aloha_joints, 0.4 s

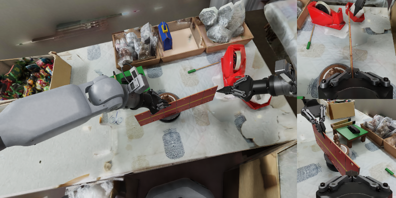R joints -121 13 80 106 53 -14 -56, 409 -321 186, 45 67 -58, 83 -56 0, 0. L joints 128 65 -85 -102 -89 22 18, 422 -125 176, 1 -62 -79, -100 -3 1, 4. Camera 137 -56 851, 45 0 -89, -27 -95 -14
[2.228, 1.139, -1.478, -1.786, -1.556, 0.383, 0.315, 0.04, -2.115, 0.225, 1.391, 1.842, 0.927, -0.236, -0.969, 0.00]

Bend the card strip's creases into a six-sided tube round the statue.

[2.212, 1.152, -1.454, -1.786, -1.570, 0.366, 0.314, 0.00, -2.133, -0.077, 1.310, 1.646, 1.064, -0.123, -0.954, 0.00]
